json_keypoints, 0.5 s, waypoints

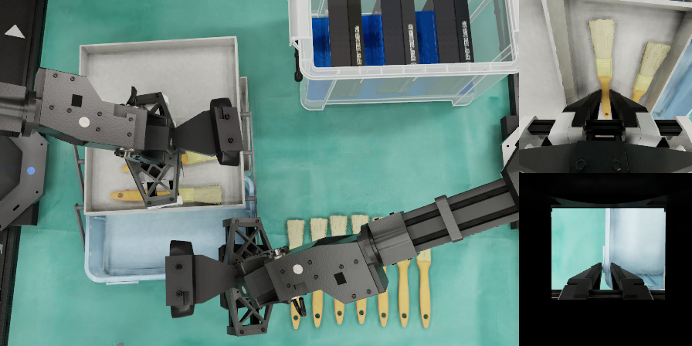R -166 67 67, -3 41 -91, 100 6 0, 11. L 3 159 87, 6 1 -100, -98 -16 -6, 12. Camera -150 0 799, 18 3 -98, 1 -100 -2
{"right": {"points": [-163.2, 17.8, 176.8, -181.6, 65.9, 67.3, -150.8, 67.8, 67.3]}, "left": {"points": [-3.4, 157.2, 206.6, -12.5, 155.9, 85.9, 19.1, 161.2, 87.7]}}

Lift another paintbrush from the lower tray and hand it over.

{"right": {"points": [-163.2, 17.8, 176.8, -178.4, 66.0, 67.3, -154.2, 67.5, 67.3]}, "left": {"points": [-2.4, 159.9, 237.3, -5.4, 159.5, 116.9, 14.2, 162.9, 118.0]}}
